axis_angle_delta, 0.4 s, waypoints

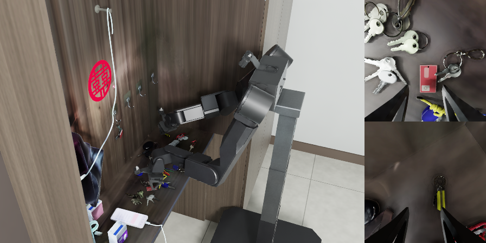R 562 -169 50, 44 -24 -87, -50 -86 -2, 44. L 445 229 29, 16 11 -98, 56 -83 0, 48. Camera -212 1463 1355, 31 -76 -56, -93 -38 0

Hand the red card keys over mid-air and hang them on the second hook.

right position: -0.7 0.4 2.2; rotation: -0.92 0.32 0.22 0.9; gripper: 4.6
left position: -0.3 -0.3 -1.8; rotation: -0.74 0.61 0.28 1.0; gripper: 5.0
